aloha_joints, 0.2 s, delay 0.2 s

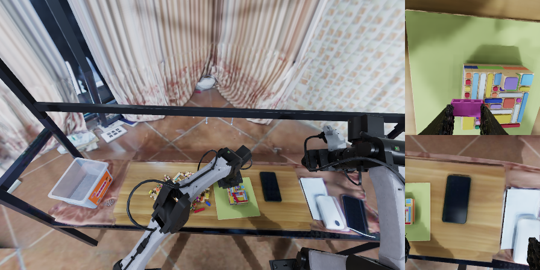R joints -14 76 100 -84 -7 -12, 273 -356 326, 49 0 -87, -1 -100 0, 94. L joints -51 139 131 -72 0 -57, 322 -86 86, 10 -13 -99, 9 -99 14, 23. Camera -48 63 843, 67 -5 -74, -6 -100 1
[-0.889, 2.426, 2.278, -1.255, 0.007, -0.998, 0.24, -0.249, 1.331, 1.740, -1.472, -0.119, -0.215, 1.00]

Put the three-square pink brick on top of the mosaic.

[-0.897, 2.433, 2.257, -1.203, 0.008, -1.015, 0.20, -0.249, 1.331, 1.740, -1.472, -0.119, -0.215, 1.00]
